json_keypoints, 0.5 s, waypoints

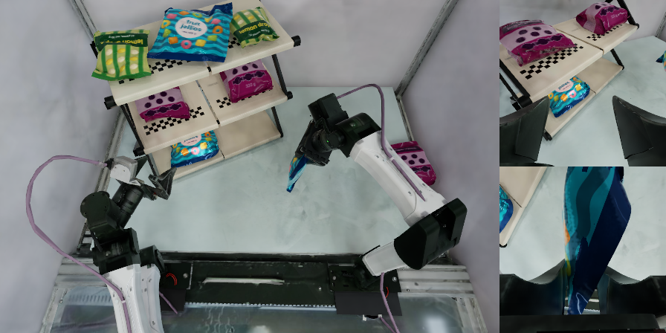R 296 -125 218, 47 19 -86, -31 -88 -36, 34. L 221 265 289, 93 -36 5, -36 -93 1, 82. Camera -171 6 950, 51 3 -86, 2 -100 -2
{"right": {"points": [240.2, -147.2, 321.9, 304.7, -101.1, 227.9, 287.8, -148.3, 208.5]}, "left": {"points": [109.6, 308.2, 283.1, 202.7, 217.2, 289.5, 239.8, 311.9, 288.9]}}

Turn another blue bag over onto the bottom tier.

{"right": {"points": [231.2, -144.8, 316.1, 282.5, -106.9, 213.9, 275.7, -124.1, 206.1]}, "left": {"points": [109.6, 308.2, 283.3, 202.5, 216.8, 289.6, 239.8, 312.2, 289.1]}}
